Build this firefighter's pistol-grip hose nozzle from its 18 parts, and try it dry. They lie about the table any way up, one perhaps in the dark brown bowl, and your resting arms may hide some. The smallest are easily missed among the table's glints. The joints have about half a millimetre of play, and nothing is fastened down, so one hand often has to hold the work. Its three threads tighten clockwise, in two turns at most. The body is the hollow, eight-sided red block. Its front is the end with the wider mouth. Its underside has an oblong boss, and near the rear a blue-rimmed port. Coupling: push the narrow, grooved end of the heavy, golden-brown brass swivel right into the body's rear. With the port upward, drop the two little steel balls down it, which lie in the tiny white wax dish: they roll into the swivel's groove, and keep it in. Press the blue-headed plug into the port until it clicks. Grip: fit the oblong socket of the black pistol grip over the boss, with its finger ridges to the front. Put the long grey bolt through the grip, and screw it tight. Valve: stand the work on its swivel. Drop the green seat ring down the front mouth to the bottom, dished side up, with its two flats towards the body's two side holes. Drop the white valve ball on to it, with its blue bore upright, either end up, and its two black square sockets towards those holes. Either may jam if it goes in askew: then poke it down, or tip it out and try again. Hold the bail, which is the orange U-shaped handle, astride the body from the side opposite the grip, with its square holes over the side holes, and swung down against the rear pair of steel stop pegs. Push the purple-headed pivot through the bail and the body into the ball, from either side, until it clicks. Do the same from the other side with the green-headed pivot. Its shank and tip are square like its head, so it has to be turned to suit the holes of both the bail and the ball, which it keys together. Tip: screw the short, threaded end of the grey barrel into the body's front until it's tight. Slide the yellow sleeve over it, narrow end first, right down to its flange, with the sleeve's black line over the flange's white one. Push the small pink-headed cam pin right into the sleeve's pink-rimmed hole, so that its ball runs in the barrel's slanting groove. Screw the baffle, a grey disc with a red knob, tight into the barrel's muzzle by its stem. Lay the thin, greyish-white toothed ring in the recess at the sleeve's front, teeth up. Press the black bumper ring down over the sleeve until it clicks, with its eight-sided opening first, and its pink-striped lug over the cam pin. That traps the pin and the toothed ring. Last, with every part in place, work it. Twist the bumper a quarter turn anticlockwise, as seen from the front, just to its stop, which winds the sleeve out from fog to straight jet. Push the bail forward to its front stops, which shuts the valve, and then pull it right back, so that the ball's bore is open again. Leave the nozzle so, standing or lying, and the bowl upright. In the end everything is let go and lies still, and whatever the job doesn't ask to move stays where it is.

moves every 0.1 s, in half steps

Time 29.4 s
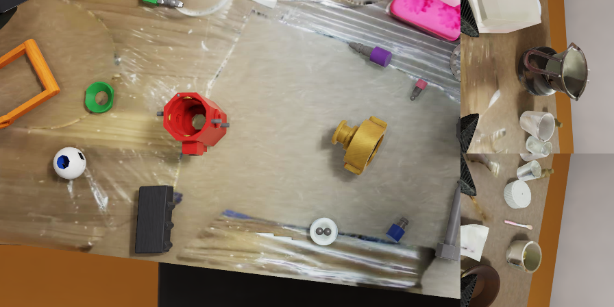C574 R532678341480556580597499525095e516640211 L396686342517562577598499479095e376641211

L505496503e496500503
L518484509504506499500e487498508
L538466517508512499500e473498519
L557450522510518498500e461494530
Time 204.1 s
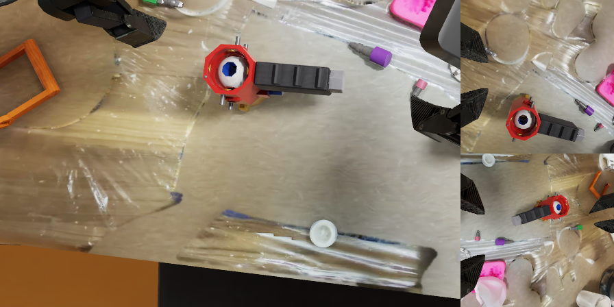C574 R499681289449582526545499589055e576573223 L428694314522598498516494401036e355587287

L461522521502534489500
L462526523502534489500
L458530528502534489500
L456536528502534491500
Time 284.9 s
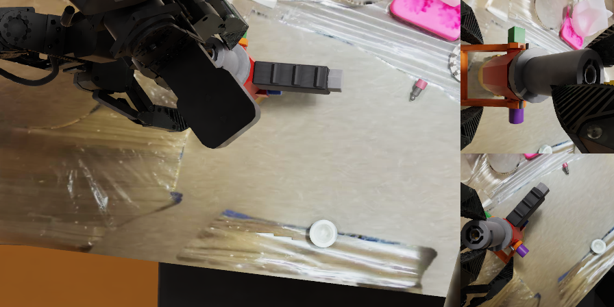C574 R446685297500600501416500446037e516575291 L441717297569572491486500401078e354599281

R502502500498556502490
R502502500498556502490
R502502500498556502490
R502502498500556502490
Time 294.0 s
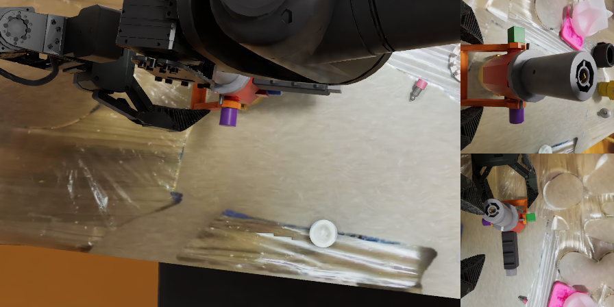C574 R458676293494600504598506482055e543585278 L441717297569572491486500401078e354599281

R551502499505480503505
R549504491505468507500
R564508492507466507505
R560508495507466507500
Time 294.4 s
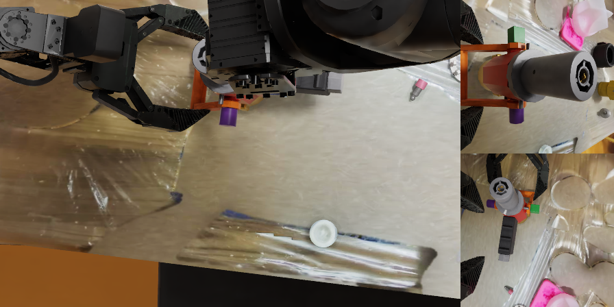C574 R467677291488599506599512506059e553580271 L441717297569572491486500401078e354599281

R558508493505466507500
R554508496505466507500
R553508498507466507500
R548508497507466507500
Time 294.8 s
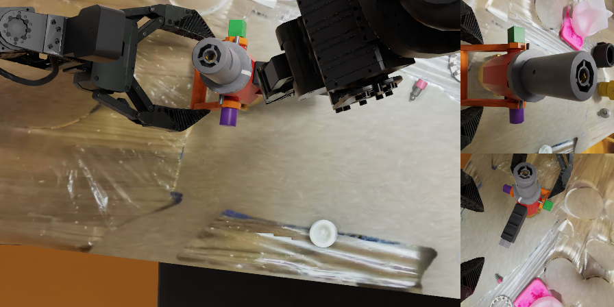C574 R475679289481598506594516530061e559576265 L441717297569572491486500401078e354599281

R548510495505466507505
R546510496505466507505
R546510498505466507505
R544508496506464509500
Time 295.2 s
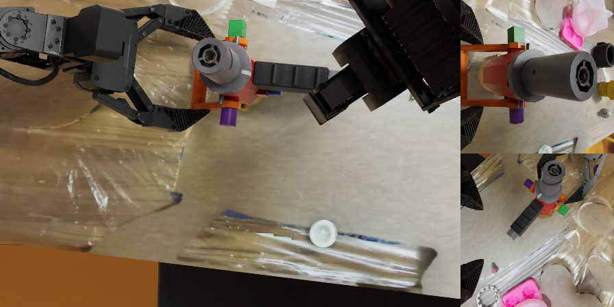C574 R485681288472596504579521557066e564574259 L441717297569572491486500401078e354599281

R544508496508464509500
R542508494507466507500
R539510489505466507500e517486472
R539510489505464507500
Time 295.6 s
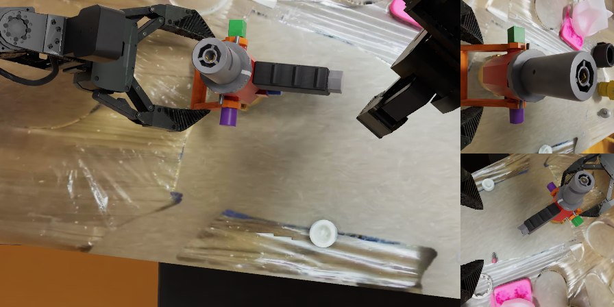C574 R493684287466594500560521577067e568572253 L441717297569572491486500401078e354599281

R539508489505464507505
R537508491506464509505
R539510489504464509505
R540512486504466509500
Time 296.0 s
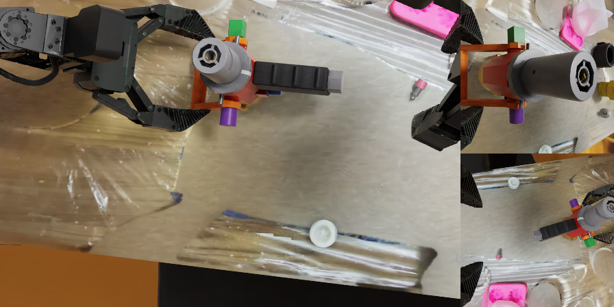C574 R500685285461592494534520592071e571571246 L441717297569572491486500401078e354599281

R541514488505466507500
R543516488505466507500
R543514488506466509500
R546516487505466507500
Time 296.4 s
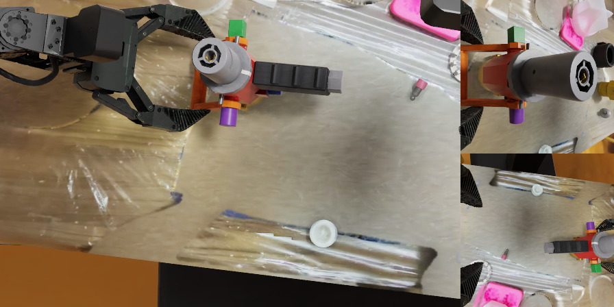C574 R508688284458590488508517598072e573572241 L441717297569572491486500401078e354599281

R548518485503466508500
R548520485503464508500
R552524486503464508500
R550524485503464508500
